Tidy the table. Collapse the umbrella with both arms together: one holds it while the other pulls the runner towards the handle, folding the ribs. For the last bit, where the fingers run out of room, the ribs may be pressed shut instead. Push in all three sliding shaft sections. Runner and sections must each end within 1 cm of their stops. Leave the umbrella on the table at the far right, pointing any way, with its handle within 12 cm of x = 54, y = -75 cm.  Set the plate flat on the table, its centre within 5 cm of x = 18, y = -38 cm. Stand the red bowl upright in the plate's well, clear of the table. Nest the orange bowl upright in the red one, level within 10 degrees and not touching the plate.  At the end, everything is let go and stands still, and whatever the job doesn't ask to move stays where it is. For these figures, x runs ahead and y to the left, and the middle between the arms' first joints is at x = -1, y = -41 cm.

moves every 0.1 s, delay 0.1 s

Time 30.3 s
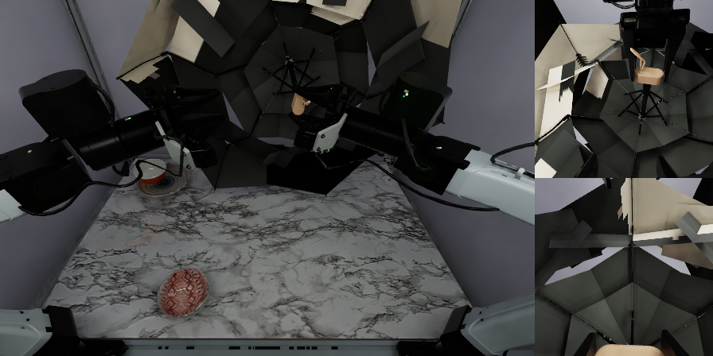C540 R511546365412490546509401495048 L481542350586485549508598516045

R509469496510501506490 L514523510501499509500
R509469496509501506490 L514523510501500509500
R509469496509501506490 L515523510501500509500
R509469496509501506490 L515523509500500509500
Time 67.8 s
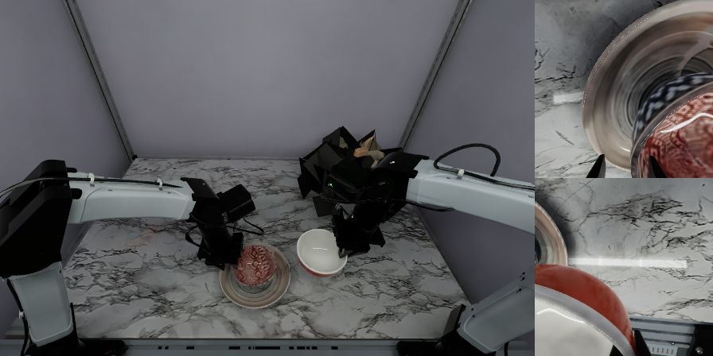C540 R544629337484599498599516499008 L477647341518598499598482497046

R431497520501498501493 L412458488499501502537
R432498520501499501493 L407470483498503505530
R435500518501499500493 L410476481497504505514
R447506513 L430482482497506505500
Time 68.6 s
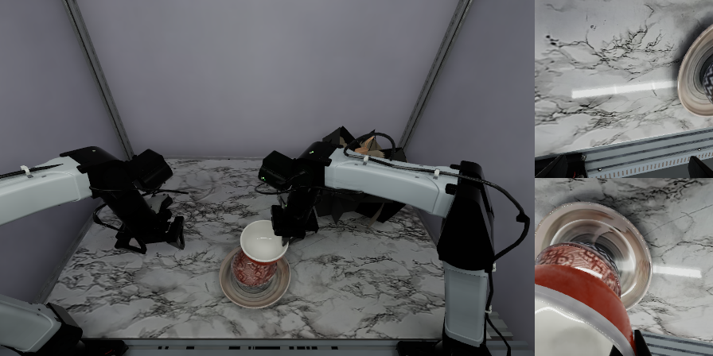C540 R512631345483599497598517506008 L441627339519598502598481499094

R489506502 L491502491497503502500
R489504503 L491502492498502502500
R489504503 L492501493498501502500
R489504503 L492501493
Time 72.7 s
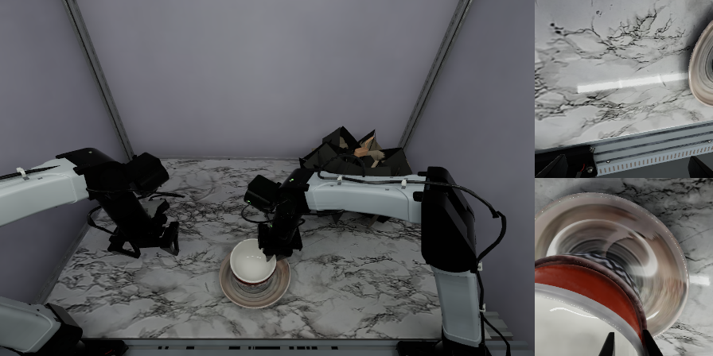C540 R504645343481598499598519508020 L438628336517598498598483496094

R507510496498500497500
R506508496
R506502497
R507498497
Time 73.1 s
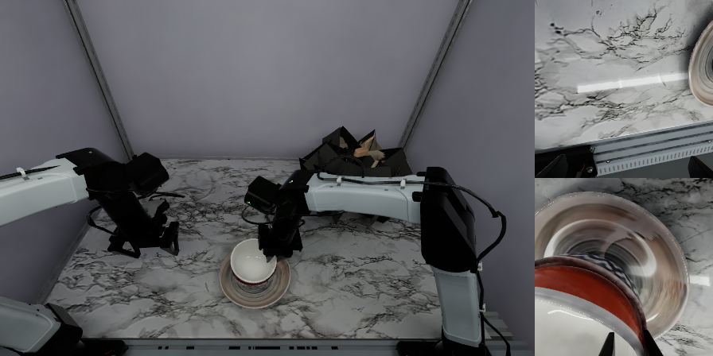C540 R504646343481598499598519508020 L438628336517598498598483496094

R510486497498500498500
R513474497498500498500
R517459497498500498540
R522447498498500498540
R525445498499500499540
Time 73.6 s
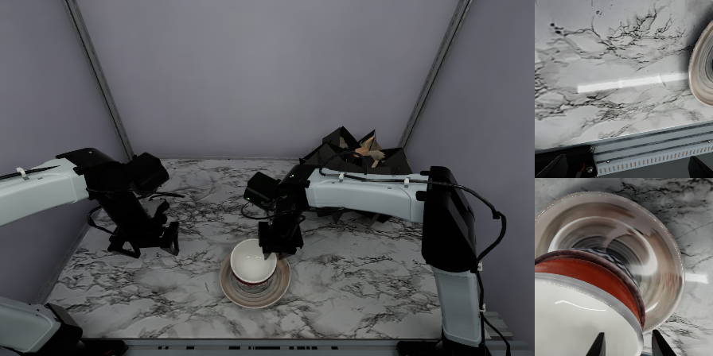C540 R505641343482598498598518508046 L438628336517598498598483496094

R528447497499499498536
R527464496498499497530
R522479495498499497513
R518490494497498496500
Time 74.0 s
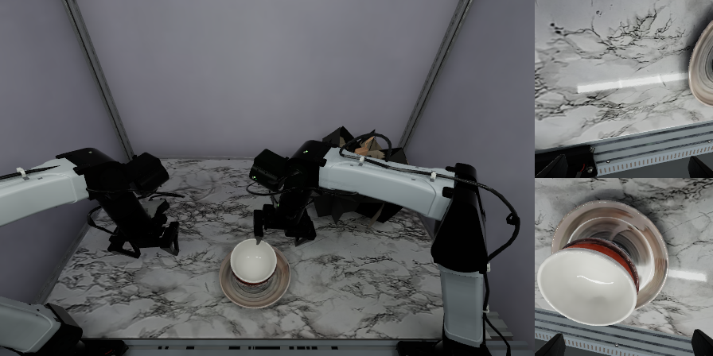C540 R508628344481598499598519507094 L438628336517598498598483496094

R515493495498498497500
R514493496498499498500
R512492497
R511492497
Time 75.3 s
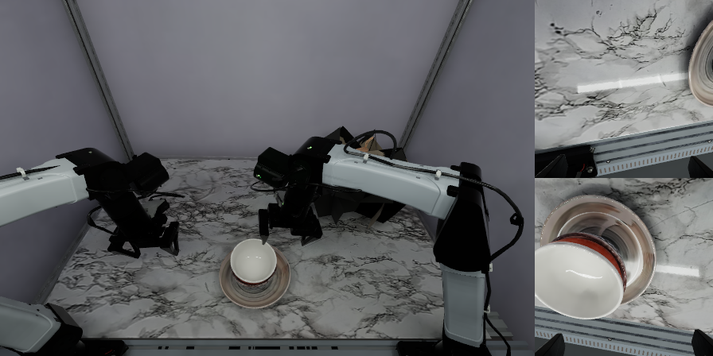C540 R511626343483599498598517507094 L438628336517598498598483496094

R502500498
R501503499
R500503499
R500503499
R500503500
R500503500
R499503500
R499503500
R499503500
R499503500
R493504502500501500460
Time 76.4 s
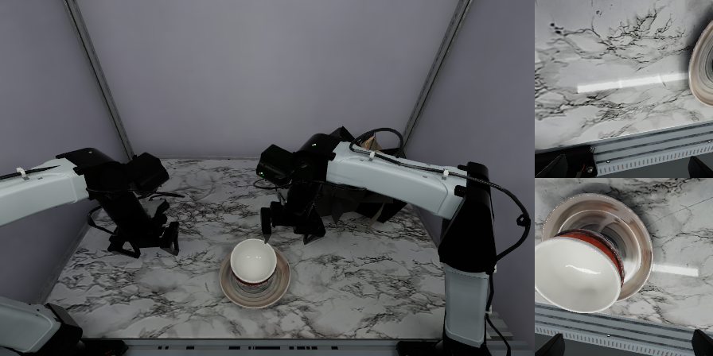C540 R512625343483599497598517508094 L438628336517598498598483496094

R486504505500502501460
R467505512500504503460
R451509519499507504460
R438518523498510504460
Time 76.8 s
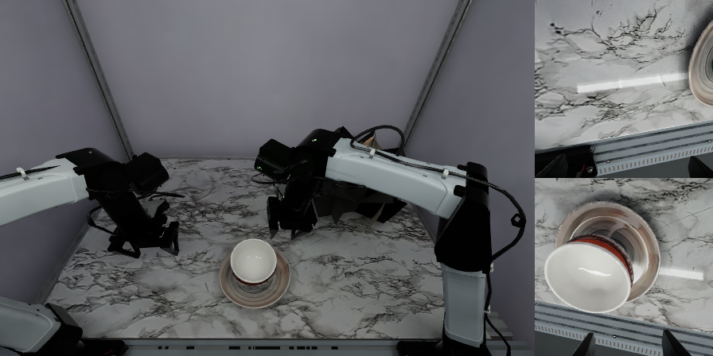C540 R507622345479598500598521507040 L438628336517598498598483496094

R435525520496511503476
R446529512496510502493
R458530506496509501500
R480533498495507498500
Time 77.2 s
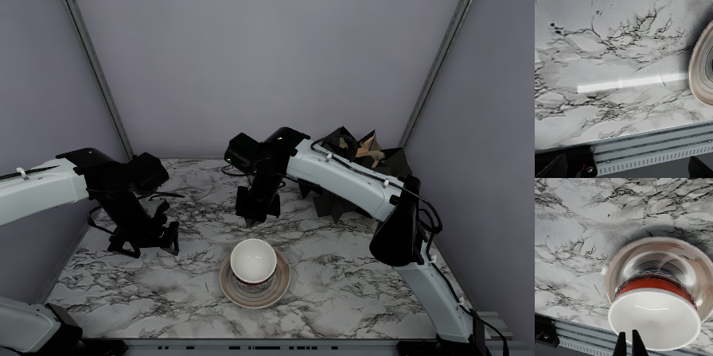C540 R487627354472596503596528499004 L438628336517598498598483496094

R489531496496505498500
R494527495497503498500
R493521496
R490506498
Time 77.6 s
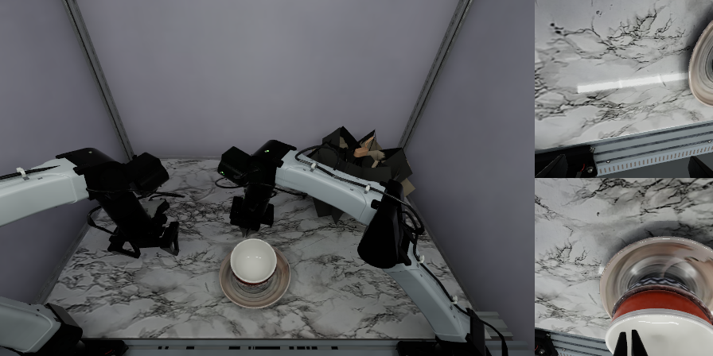C540 R487635354476597499597524495004 L438628336517598498598483496094

R489500499501501503500
R491499498501501503500
R492499497
R492500497
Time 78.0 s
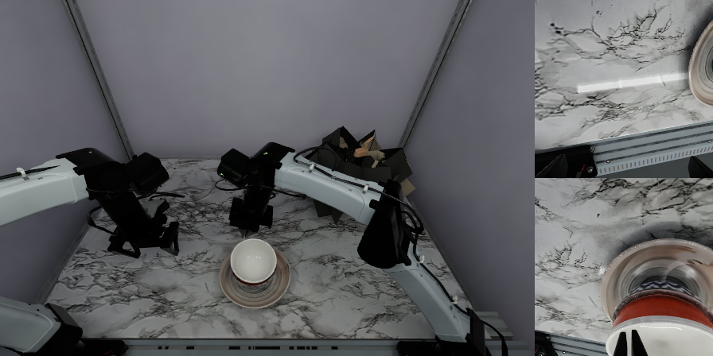C540 R486635354475597500597525494004 L438628336517598498598483496094

R493500497
R493500496
R494500496
R494500496
R494500496
R494500496
R494500496
R494500496
R494500496
R494499496
R494499496
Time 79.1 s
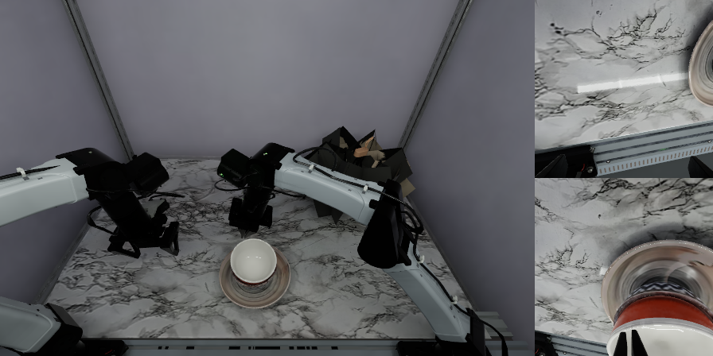C540 R486636354475597500597525494004 L438628336517598498598483496094

R494498496
R495498497
R495497497
R495498497
R495497497
R495497497
R496497497
R496497497
R496498497
R495498497
R496497497
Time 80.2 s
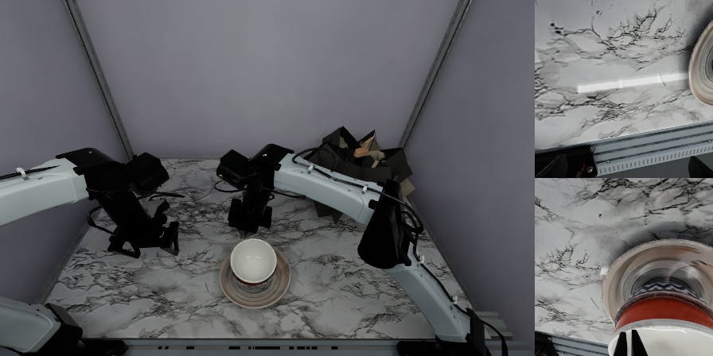C540 R485636354475597500597525494004 L438628336517598498598483496094

R495497497
R495497497
R495498497
R495499497
R495502497
R495505496
R494508496
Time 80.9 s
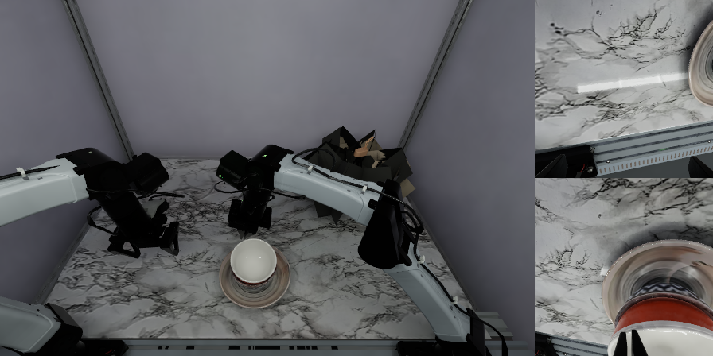C540 R485637354475597500597525494004 L438628336517598498598483496094

R493508496
R492509496
R492513495
R492516494
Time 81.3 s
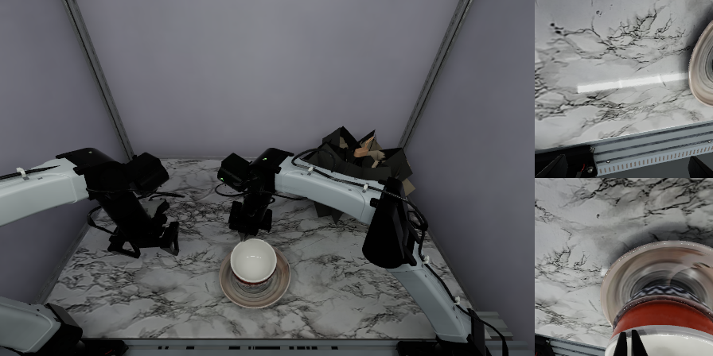C540 R485638354474596501596526494004 L438628336517598498598483496094

R493518493
R494519493
R496520492
R498519492498500497500
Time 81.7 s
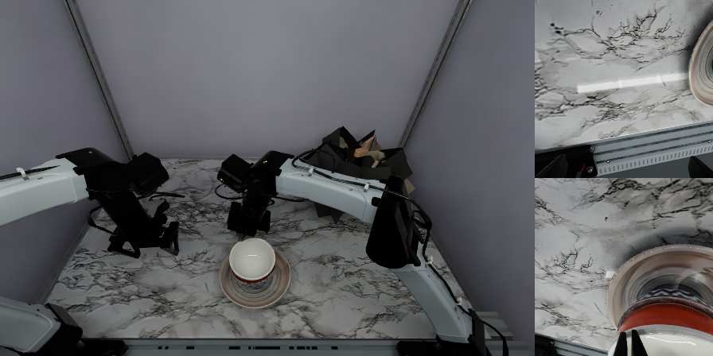C540 R483639354470596502595530494004 L438628336517598498598483496094

R500518491498500496500
R501518491497500495500
R502517490497500495500
R502514490497500495500
R502511491497500495500
R502501491497500495500
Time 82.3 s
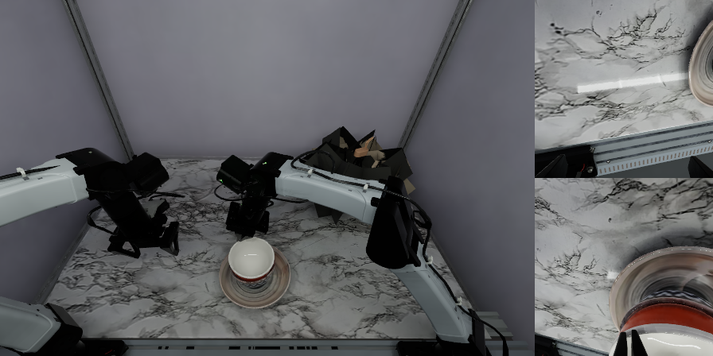C540 R483639354470595503595531494004 L438628336517598498598483496094

R502492491497500495500
R503484492498499496500
R507485491497499495500
R524492485496497491540
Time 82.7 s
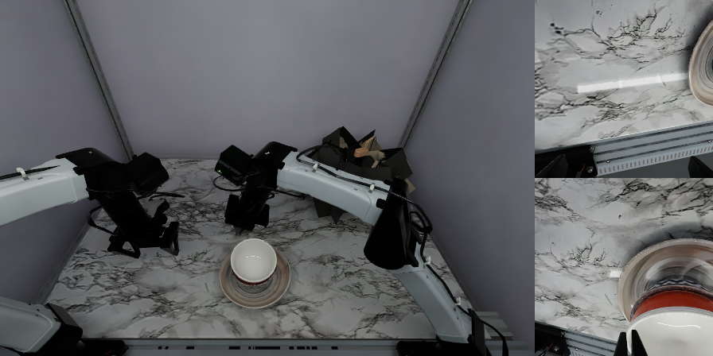C540 R482631354468595503595532495004 L438628336517598498598483496094

R538497481496495489540
R556502476497491487540
R566491474499489490540
R557482481502489495540
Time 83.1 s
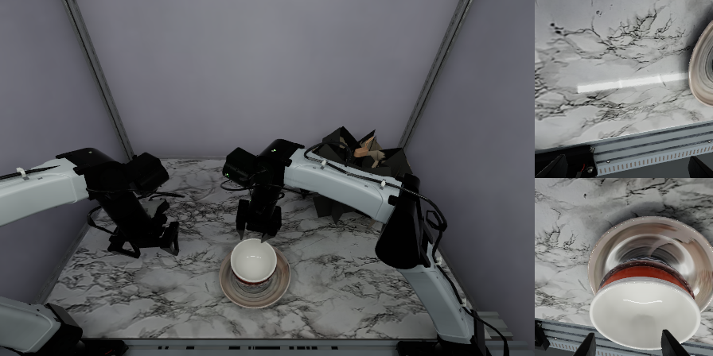C540 R494631347480598497598520498057 L438628336517598498598483496094

R544483489503490498528
R524494499503493499511
R513507502502495497505
R505511504501497497500
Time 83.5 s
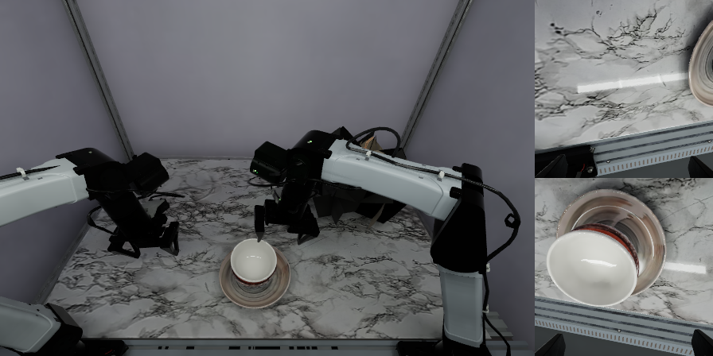C540 R508623341481598496598519506094 L438628336517598498598483496094

R502509504501498498500
R501507505
R501507505
R501507505
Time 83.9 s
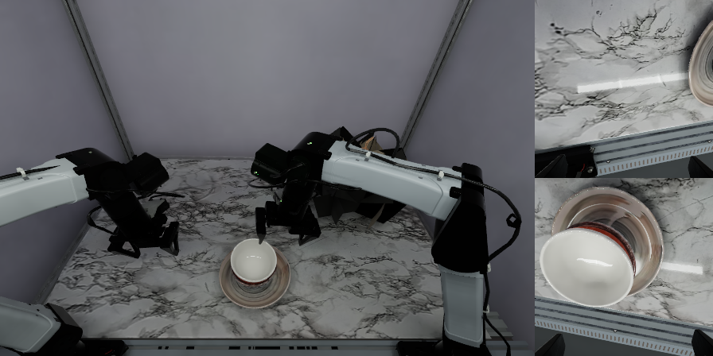C540 R509624341482598496598518508094 L438628336517598498598483496094

R501507505
R501507504
R501506504
R501506504
R501506504
R501506504
R501506504
R501506504
R501506504
R502505503
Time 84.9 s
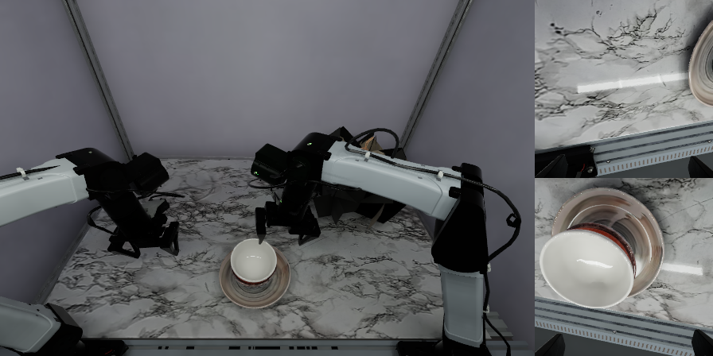C540 R509624341482598496598519508094 L438628336517598498598483496094

R501505503
R501505503
R501505503
R501505503
R501505503
R501505503
R501505503
R501505502
R501504502
R500504501
R500503501
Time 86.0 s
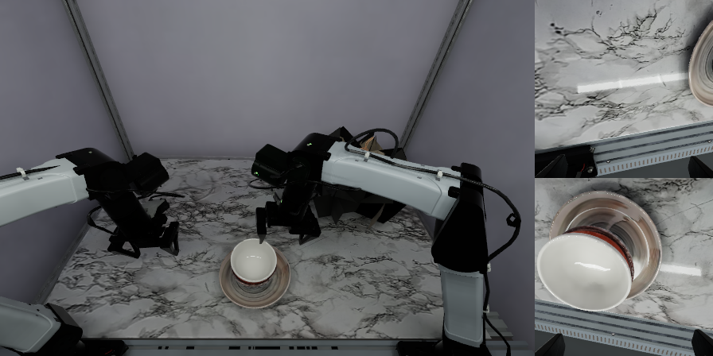C540 R509625342482598497598518508094 L438628336517598498598483496094

R500503500
R500503500
R500503500
R500503500
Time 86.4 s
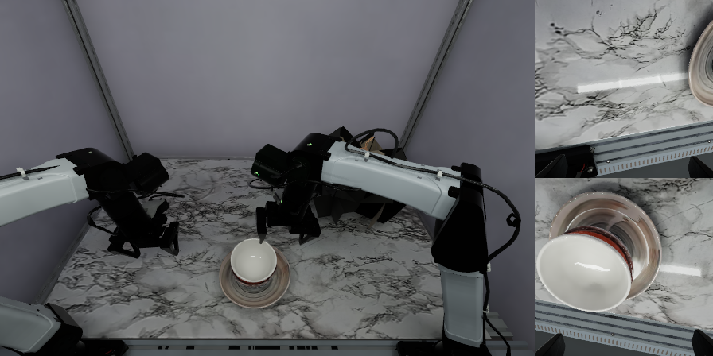C540 R509625342482598497598518508094 L438628336517598498598483496094

R499503500
R499503500
R499503500
R500503500
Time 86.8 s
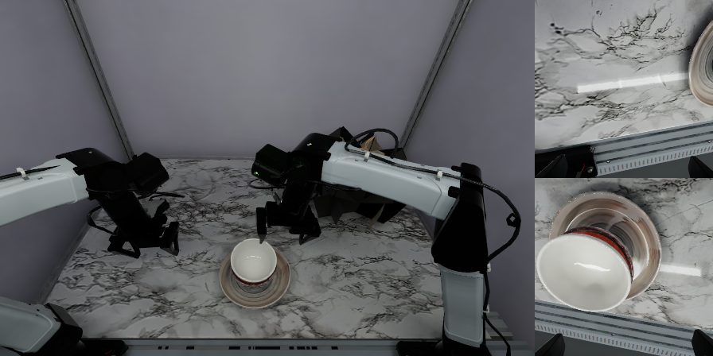C540 R509625342482598497598518508094 L438628336517598498598483496094

R499503500
R499503500
R499503500
R499503500
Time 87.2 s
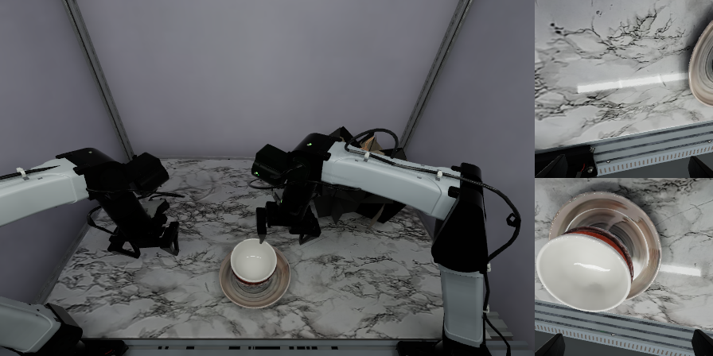C540 R509625342482598497598518508094 L438628336517598498598483496094

R499503500
R499502500
R499502500
R500502500
R499502500
R499503500
done
